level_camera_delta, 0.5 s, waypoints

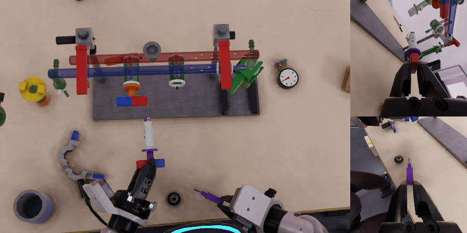R 90 878 91, -72 60 35, 44 1 90, 11. L -45 832 155, 38 6 92, 45 -89 -12, 11. Camera 927, 0 96 28, 100 0 0

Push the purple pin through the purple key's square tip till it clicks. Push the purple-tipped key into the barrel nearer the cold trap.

R500500500500500500489 L545419524489510450489
